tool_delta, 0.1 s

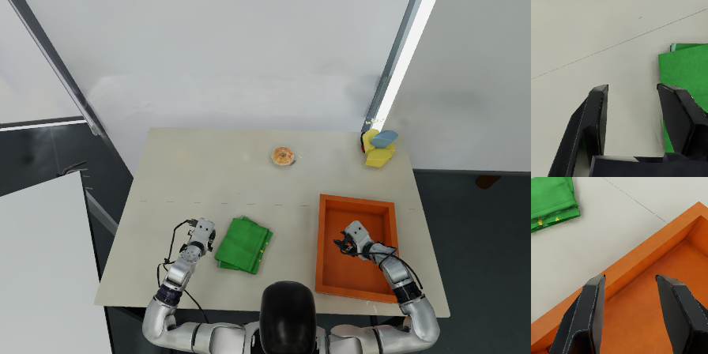R 239 950 393, -56 58 59, 73 1 68, 36. L -191 973 432, 16 55 82, 92 22 -33, 36. Camera 1122, 0 84 55, 100 0 0

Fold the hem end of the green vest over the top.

R500500500500500500500 L505473498496502491501
